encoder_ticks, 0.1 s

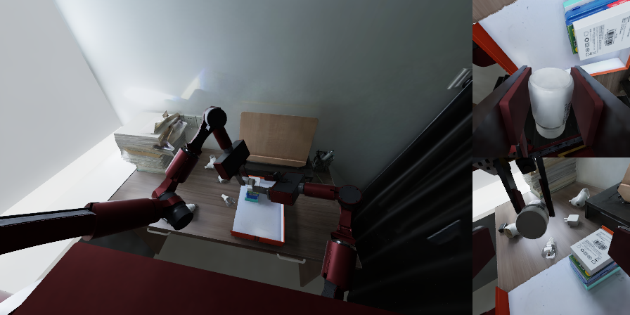R joints 121 -109 -76 -90 42 95 -47, 514 -16 198, 31 87 -38, 87 -43 -26, 92. L joints -132 -111 118 -86 -37 119 -126, 526 58 189, -15 -44 -88, 94 -35 1, 29. Torso joints 547. Base. Head 10 42. Camera 94 11 704, 73 13 -67, 18 -98 0
3429,811,1179,1023,2522,3132,1510,92,543,790,3388,1066,1630,3398,620,29,547,0,0,2048,2163,2525

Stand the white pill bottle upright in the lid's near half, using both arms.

3389,804,1175,1010,2561,3095,1475,92,543,790,3388,1066,1630,3398,620,23,547,0,0,2048,2162,2525
